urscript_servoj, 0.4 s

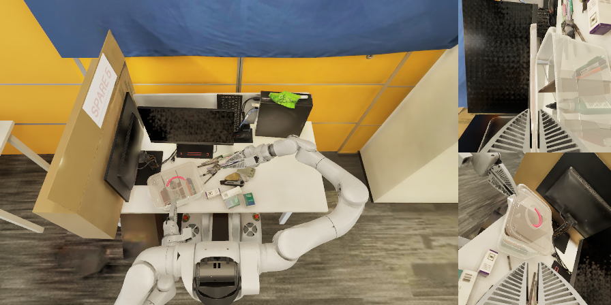R joints 18 -71 -118 -105 30 26 45, 474 -51 287, 6 79 -62, 74 38 56, 13. L joints 152 28 17 -135 75 32 23, 329 226 161, 99 4 -15, -14 -6 -99, 10. Camera -130 -25 1473, 49 -2 -87, -3 -100 1
servoj([0.3098, -1.2355, -2.0544, -1.8366, 0.5191, 0.4623, 0.7808]) # right
rq_move(227) # right
servoj([2.6447, 0.4900, 0.2887, -2.3644, 1.3086, 0.5619, 0.3986]) # left
rq_move(235) # left

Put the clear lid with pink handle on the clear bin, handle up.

rq_move(221) # right
servoj([2.6099, 0.4692, 0.3061, -2.2927, 1.3071, 0.5526, 0.4632]) # left
rq_move(255) # left
